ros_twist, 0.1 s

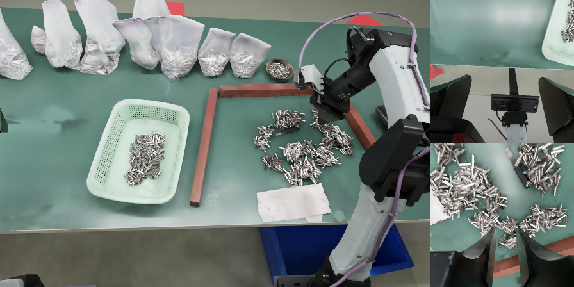R 420 -359 139, 7 33 -94, 97 -25 -1, 26. L 271 356 317, 46 2 -89, 1 -100 -1, 87. Camera 2 3 736, 48 -10 -87, -5 -99 9

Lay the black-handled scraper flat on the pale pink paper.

right_twist: {linear: {x: 0.008, y: 0.063, z: -0.066}, angular: {x: -0.37, y: 0.04, z: 0.55}}
right_gripper: {position: 0.026}
left_twist: {linear: {x: 0.000, y: 0.000, z: 0.000}, angular: {x: 0.00, y: 0.00, z: 0.00}}
left_gripper: {position: 0.087}
